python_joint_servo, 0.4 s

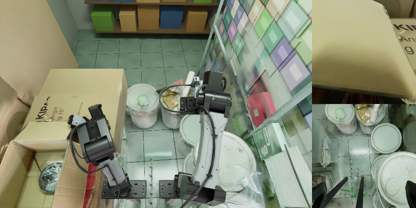R joints -12 76 98 -84 -6 -10, 273 -173 445, 47 0 -88, 0 -100 0, 98. L joints 24 104 42 18 -65 -41, 262 418 218, -9 95 -30, 100 9 -1, 26. Camera -94 1 1041, 54 -2 -84, -1 -100 2
right.servo_j([-0.206, 1.330, 1.715, -1.470, -0.102, -0.181])
right.gripper.move(0.098)
left.servo_j([0.418, 1.815, 0.726, 0.316, -1.127, -0.713])
left.gripper.move(0.026)

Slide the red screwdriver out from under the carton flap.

left.servo_j([0.426, 1.829, 0.735, 0.304, -1.109, -0.721])
left.gripper.move(0.019)
